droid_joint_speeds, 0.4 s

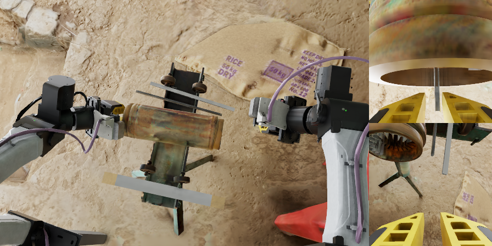R joints 10 118 114 -71 -35 -89, 424 -145 902, 11 60 -79, 96 14 24, 15. L joints -1 86 42 -3 42 77, 354 195 824, 50 -67 -54, -81 -15 -57, 15. Camera 115 -51 1654, 31 10 -95, 31 -95 0

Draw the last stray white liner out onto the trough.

[0.00, 0.00, 0.01, -0.01, -0.01, -0.01, 0.84, 0.01, 0.00, 0.00, 0.00, 0.01, 0.01, 0.83]
